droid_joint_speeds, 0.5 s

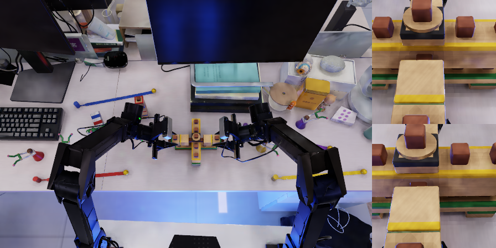R joints 12 116 72 -25 -58 -68, 366 -70 63, -3 86 -50, 100 3 0, 31. L joints -12 113 68 -21 55 65, 363 79 63, 2 -86 -52, -100 -3 0, 31. Camera 13 3 945, 43 4 -90, 4 -100 -3

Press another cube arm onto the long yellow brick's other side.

[0.06, 0.00, 0.00, 0.07, -0.04, 0.05, 0.79, -0.08, 0.01, -0.01, 0.09, 0.04, -0.08, 0.78]
